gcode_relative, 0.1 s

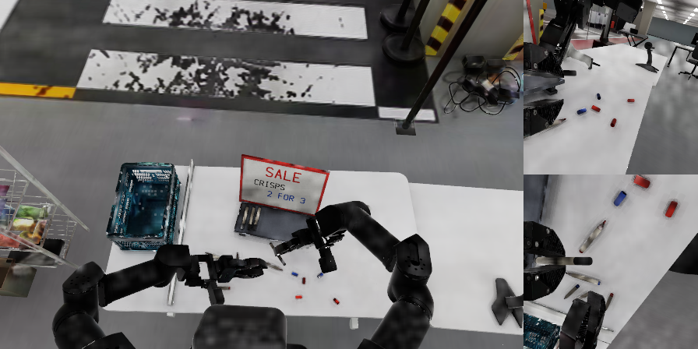R 416 -102 122, -10 62 -78, -33 72 61, 10. L 353 -41 126, 14 -90 -41, -37 34 -87, 29. Camera 35 -28 1380, 48 0 -88, 2 -100 2

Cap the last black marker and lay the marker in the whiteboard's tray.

T1 G91 G1 X23.1 Y7.7 Z-2.4 A-4.2 B-2.2 C-5.5 S5.7
T2 G91 G1 X2.9 Y20.7 Z-3.8 A7.3 B3.1 C3.1 S29.9
